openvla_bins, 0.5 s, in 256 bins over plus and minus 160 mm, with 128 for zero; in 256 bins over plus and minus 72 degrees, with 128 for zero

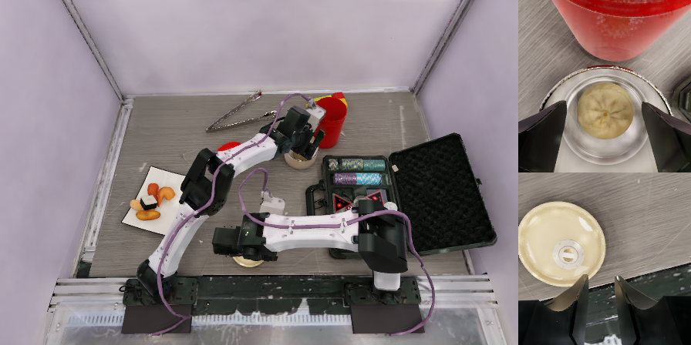R 17 204 891, 16 4 99, 97 20 -17, 24. L 154 -98 1107, 52 -17 84, 74 57 -35, 72. Camera 971, -3 -50 -87

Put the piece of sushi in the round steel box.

128 128 128 128 128 128 70 71 111 72 127 125 127 208
